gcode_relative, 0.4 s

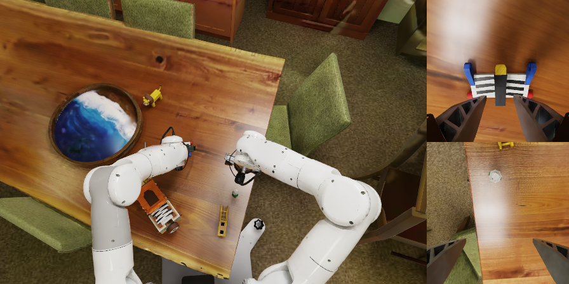R 436 -158 172, 15 0 -99, 37 93 5, 78. L 578 100 59, 41 2 -91, -5 100 0, 32. Camera 55 -39 1285, 41 -1 -91, -4 -100 -1

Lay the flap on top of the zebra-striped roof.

T1 G91 G1 X0.0 Y0.0 Z0.0 A0.0 B0.0 C0.0 S77.1
T2 G91 G1 X3.1 Y0.6 Z-22.9 A0.0 B0.3 C-0.3 S0.4
